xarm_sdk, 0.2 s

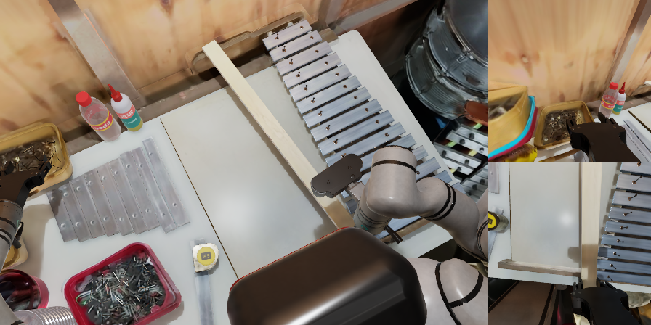R 85 -216 92, -20 -4 -98, 15 -99 1, 37. L 518 332 152, 79 -20 -58, -25 -97 0, 64. Camera 121 33 907, 26 -13 -96, -45 -90 0
right.set_servo_cartesian([85.0, -215.7, 92.5, 179.4, 12.0, 8.4])
right.set_gripper_position(489)
left.set_servo_cartesian([517.8, 331.6, 151.8, -179.7, -54.6, -14.6])
left.set_gripper_position(850)

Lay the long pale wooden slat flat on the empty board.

right.set_servo_cartesian([83.8, -190.9, 87.7, 180.1, 11.9, 4.0])
right.set_gripper_position(0)
